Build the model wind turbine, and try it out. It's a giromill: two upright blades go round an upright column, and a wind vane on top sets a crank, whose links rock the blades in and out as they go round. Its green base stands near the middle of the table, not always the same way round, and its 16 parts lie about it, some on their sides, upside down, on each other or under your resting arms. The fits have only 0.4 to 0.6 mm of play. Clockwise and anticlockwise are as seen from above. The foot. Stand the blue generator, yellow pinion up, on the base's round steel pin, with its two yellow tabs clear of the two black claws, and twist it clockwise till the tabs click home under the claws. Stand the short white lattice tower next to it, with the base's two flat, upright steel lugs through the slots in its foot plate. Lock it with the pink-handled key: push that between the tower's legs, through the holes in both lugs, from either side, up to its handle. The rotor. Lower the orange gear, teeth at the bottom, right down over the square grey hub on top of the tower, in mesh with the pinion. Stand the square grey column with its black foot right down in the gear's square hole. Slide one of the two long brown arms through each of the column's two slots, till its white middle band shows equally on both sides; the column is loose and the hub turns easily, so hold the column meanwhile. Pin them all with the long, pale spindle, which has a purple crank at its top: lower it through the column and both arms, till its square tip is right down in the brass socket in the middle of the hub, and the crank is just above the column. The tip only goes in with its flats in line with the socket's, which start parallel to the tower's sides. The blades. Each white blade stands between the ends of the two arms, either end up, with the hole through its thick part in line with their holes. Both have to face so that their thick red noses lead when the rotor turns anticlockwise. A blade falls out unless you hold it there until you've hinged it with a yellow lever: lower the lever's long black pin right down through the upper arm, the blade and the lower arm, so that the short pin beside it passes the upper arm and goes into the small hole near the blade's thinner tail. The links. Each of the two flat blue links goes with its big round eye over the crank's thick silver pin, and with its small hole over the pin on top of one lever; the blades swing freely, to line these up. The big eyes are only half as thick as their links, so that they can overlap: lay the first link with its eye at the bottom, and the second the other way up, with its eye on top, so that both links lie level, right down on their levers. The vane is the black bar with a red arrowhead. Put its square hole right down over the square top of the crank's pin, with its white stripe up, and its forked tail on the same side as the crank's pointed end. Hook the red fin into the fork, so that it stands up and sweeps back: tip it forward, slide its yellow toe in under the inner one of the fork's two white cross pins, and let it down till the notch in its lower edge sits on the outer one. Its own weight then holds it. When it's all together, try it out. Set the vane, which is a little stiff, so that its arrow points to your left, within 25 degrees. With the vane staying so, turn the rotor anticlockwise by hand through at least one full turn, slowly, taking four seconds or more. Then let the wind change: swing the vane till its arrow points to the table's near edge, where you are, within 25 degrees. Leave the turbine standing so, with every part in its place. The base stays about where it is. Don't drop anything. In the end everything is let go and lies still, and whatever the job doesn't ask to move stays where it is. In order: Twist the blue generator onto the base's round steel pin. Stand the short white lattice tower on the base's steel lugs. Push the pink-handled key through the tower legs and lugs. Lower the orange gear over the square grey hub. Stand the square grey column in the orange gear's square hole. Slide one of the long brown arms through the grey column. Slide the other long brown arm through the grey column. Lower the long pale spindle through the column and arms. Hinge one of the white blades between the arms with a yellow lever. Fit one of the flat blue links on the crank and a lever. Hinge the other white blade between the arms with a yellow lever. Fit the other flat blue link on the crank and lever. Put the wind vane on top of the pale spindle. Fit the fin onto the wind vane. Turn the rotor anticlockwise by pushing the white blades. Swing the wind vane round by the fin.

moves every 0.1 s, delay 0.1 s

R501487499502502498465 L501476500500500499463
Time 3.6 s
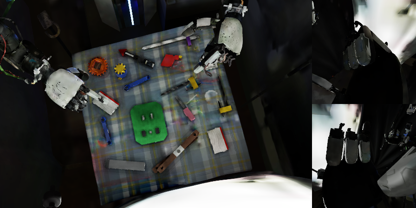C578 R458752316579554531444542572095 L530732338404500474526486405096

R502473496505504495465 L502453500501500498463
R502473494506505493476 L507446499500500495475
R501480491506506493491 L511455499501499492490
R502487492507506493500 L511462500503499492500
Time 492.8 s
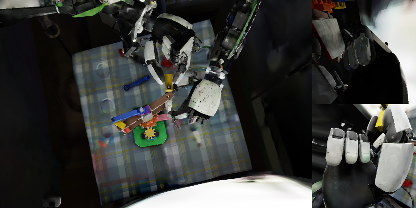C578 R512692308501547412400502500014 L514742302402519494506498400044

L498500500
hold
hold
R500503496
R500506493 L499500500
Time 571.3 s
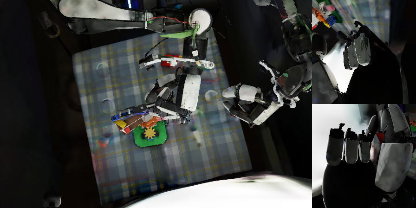C578 R501717298450585483475504597012 L554740305402510485516586452024

R500501501500500500519
R500499500500500500512
R499499500500500500508
R500498500500500500506
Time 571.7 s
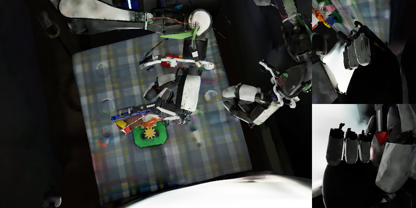C578 R501718298450585484475503597026 L554740305402510485516586452024

R500499500500500500505
R500499500500500500505
R500500500500500500505
R502491501
R505482502
R507466505501498498527
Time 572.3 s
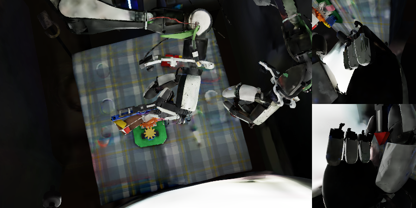C578 R502716299449585485475502597027 L554740305402510485516586452024

R507453507502496496527
R506463514505492492521
R506479520508489489513
R504496523510488488508
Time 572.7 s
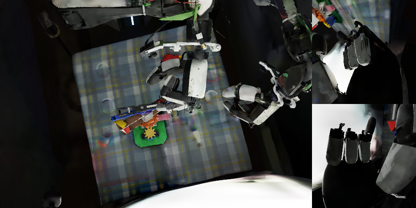C578 R506701304459590485465499594049 L554740305402510485516586452024

R502507523511487488506
R502512522510487489505
R501515521510487489500
R502519521510487489500
